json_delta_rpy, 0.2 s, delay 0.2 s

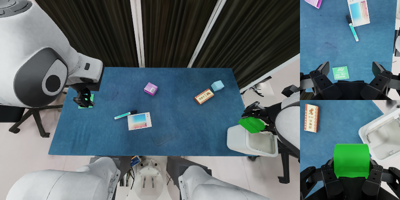R 276 -393 273, 0 -1 -100, -66 -76 0, 60. L 329 255 304, 0 2 -100, -100 -2 0, 85. Camera 149 10 750, 36 3 -93, 9 -100 0

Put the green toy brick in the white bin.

{"right": {"position": {"x": -16.7, "y": -22.1, "z": 5.2}, "rotation": {"roll": -0.1, "pitch": -0.2, "yaw": 4.8}, "grip": 0.23}}
